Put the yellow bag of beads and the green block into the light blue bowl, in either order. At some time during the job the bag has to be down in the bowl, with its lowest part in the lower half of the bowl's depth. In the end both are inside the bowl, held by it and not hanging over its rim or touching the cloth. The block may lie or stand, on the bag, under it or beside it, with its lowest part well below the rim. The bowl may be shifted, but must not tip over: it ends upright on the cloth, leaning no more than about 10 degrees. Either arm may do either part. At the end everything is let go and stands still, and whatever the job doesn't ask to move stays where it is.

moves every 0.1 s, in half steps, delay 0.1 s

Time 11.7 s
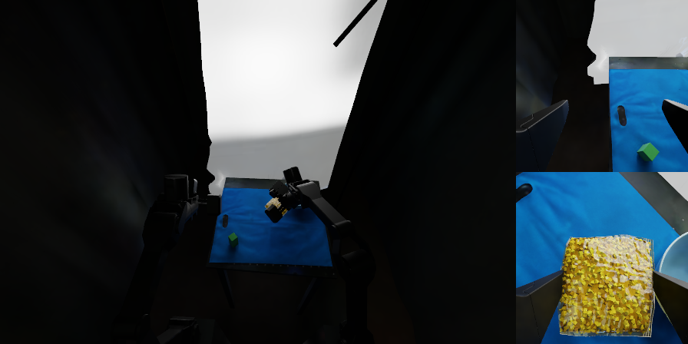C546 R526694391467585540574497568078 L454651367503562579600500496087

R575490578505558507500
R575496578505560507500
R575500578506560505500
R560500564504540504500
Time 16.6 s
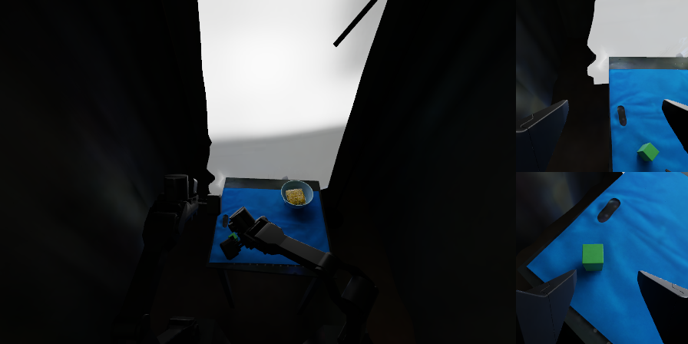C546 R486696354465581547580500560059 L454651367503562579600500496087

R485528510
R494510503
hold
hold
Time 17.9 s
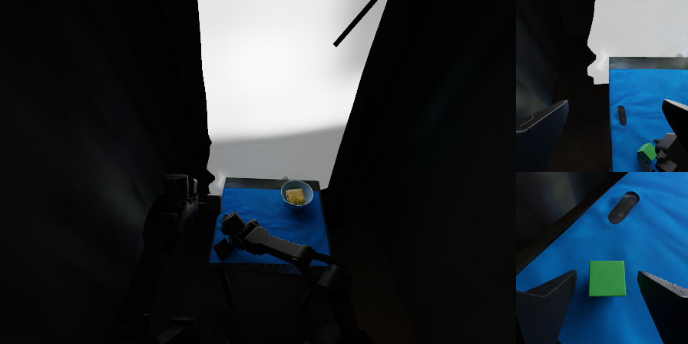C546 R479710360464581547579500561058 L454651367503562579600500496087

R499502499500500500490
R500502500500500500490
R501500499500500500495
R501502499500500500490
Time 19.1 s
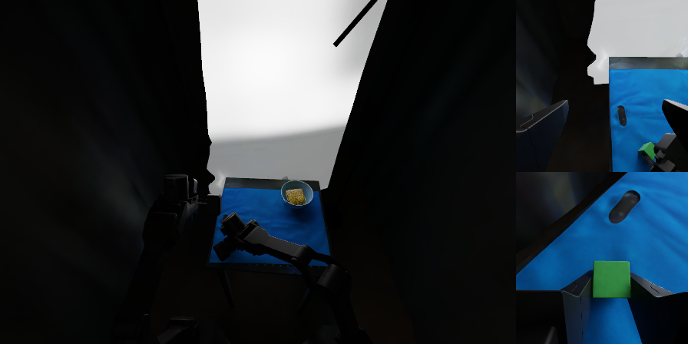C546 R479710360464581547579499561025 L454651367503562579600500496087

R499500501500500500505
hold
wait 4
R504476501
R506454503
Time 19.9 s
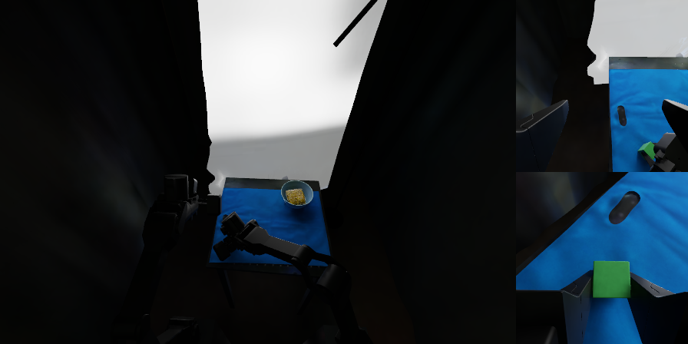C546 R479710360464581547579499561025 L454651367503562579600500496087

R528424517500504500500
R547410532500510500500
R574418552500516500500
R586434563501520501500
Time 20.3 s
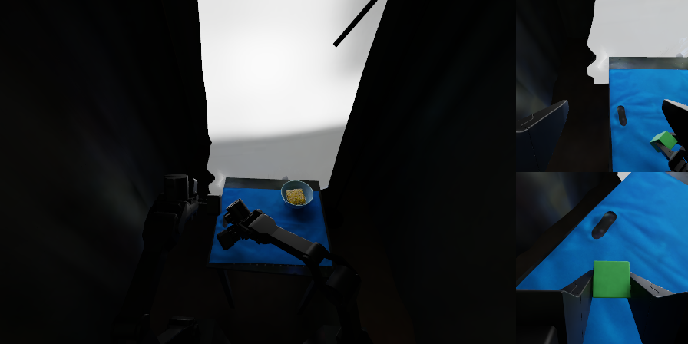C546 R485695365467581549582499557025 L454651367503562579600500496087

R595456571500520500500
R598468574500520500500
R600480574500520500500
R600488574500520500500
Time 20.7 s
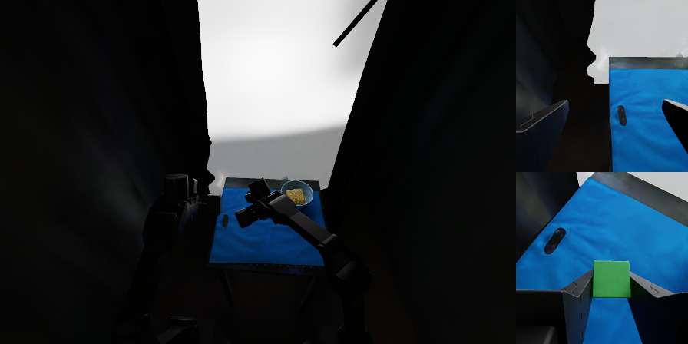C546 R504686380474581553589499545025 L454651367503562579600500496087

R599496576500520500500
R599498578500520500500
R601498577500520500500
R601500577500520500500
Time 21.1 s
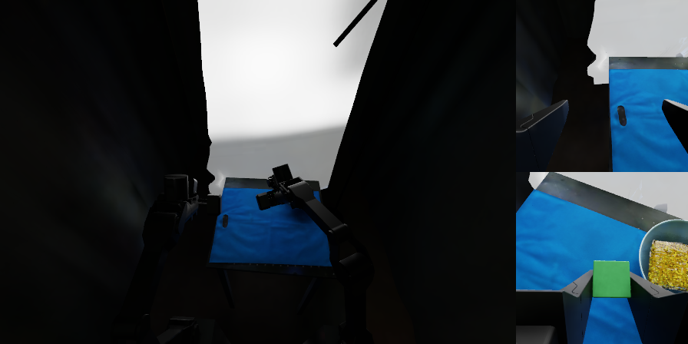C546 R525685396482581556595499531025 L454651367503562579600500496087

R598502574500520500500
R593502573500518500500
R571502555500510500500
R552498540
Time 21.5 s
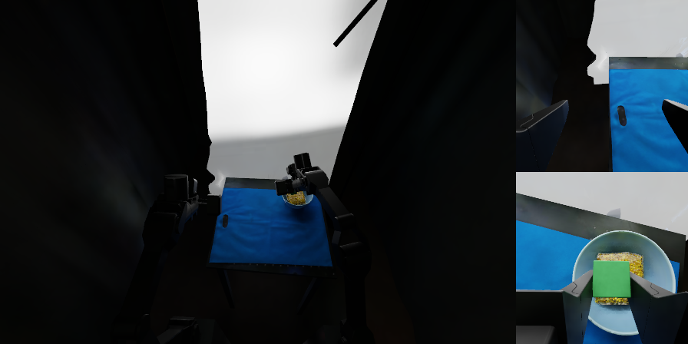C546 R545686410490581558598499518025 L454651367503562579600500496087

R523500519
R507498507
hold
hold
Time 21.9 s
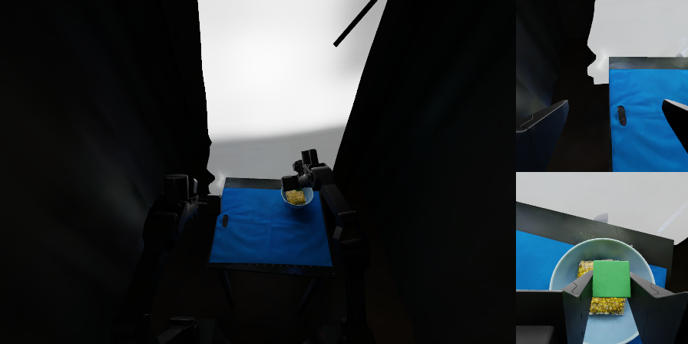C546 R550686414490581558598499518025 L454651367503562579600500496087

hold
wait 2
R501518499500502500500
R497538497
R499550499499502501500
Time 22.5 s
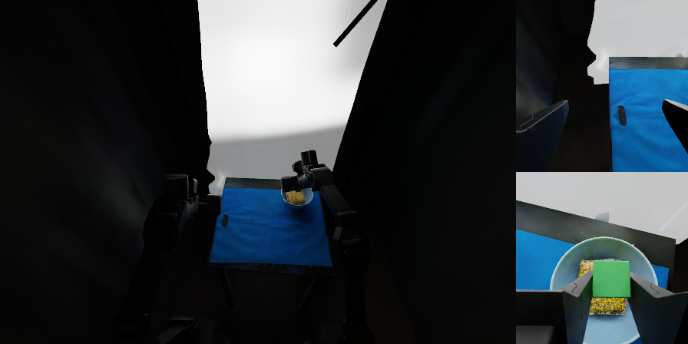C546 R549689414490581558598500518025 L454651367503562579600500496087

R499550501
R501536501
R500526500
R500512500
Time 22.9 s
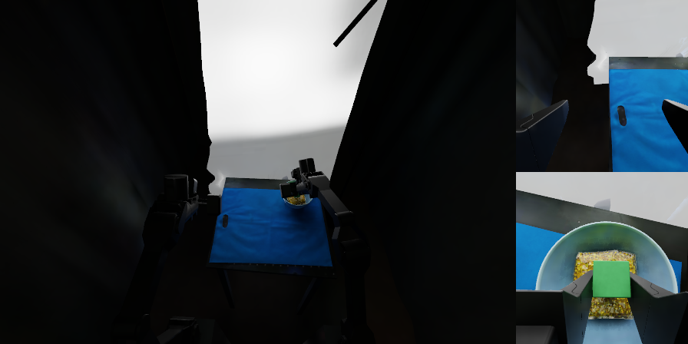C546 R549697413490581558599500517025 L454651367503562579600500496087

hold
hold
hold
R500500500501500501528
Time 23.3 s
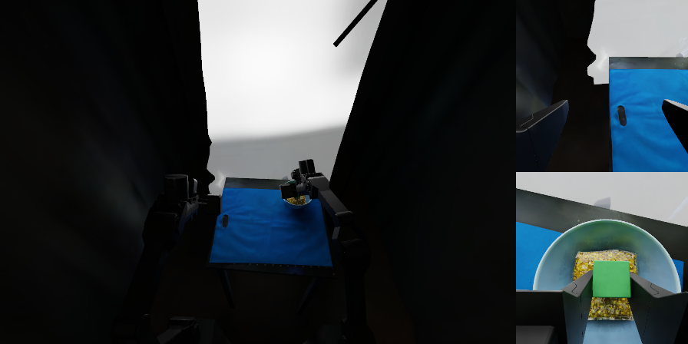C546 R549698413490581558599500517025 L454651367503562579600500496087

R500500500501500501528
R500500500500500500518
hold
hold
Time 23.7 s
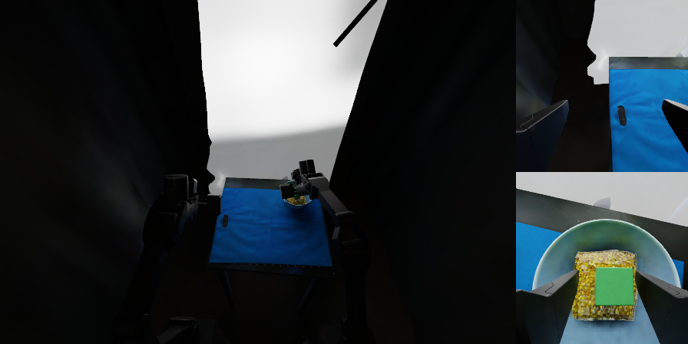C546 R549698413490581558599500517053 L454651367503562579600500496087

hold
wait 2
R502480486
R503456473
R507426454
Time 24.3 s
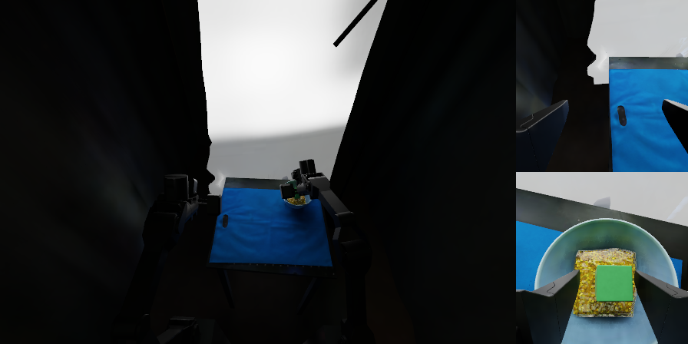C546 R550696412490581558599500517052 L454651367503562579600500496087

R509406443
R509418449
R507436463
R504470481
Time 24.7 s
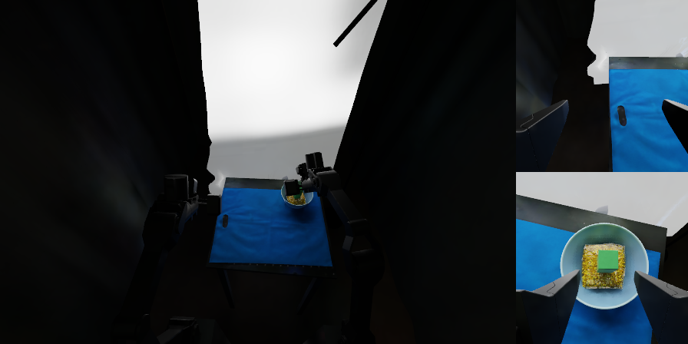C546 R551680403490581558599500517052 L454651367503562579600500496087

R501490493
hold
hold
hold
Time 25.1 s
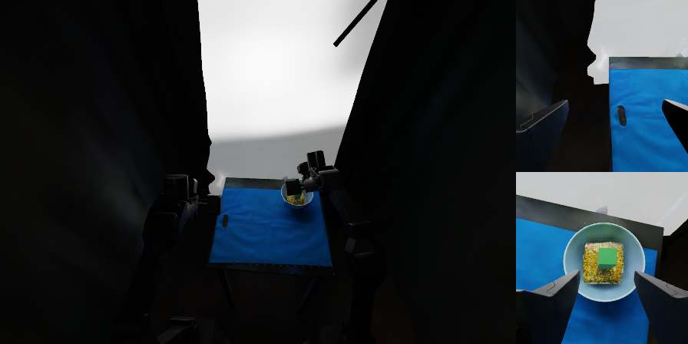C546 R551677401490581558599500517052 L454651367503562579600500496087

hold
hold
hold
hold
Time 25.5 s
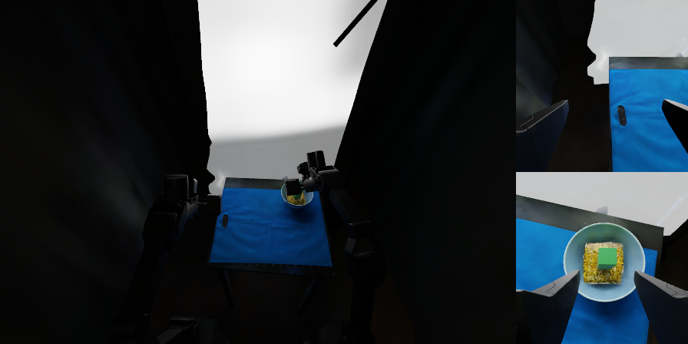C546 R551677401490581558599500517052 L454651367503562579600500496087

hold
hold
hold
hold
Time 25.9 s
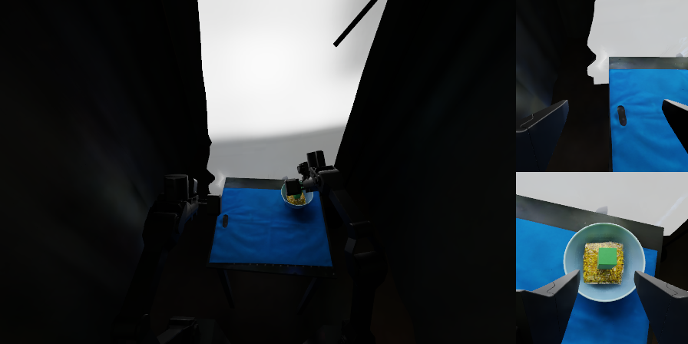C546 R551677401490581558599500517052 L454651367503562579600500496087

hold
hold
hold
hold
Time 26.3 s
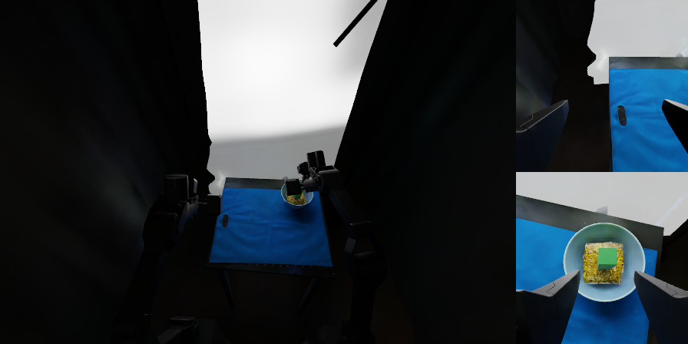C546 R551677401490581558599500517052 L454651367503562579600500496087

done
